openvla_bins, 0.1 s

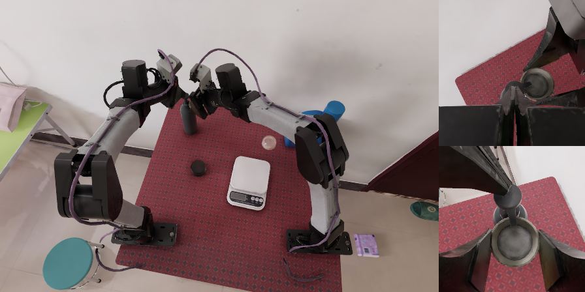R -82 -146 871, -80 -15 57, 46 -76 45, 55. L -123 -177 826, 62 -42 66, 74 58 -33, 0. Camera 864, 0 -49 -87

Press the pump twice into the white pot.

128 128 128 128 128 128 118 128 128 128 128 128 128 0
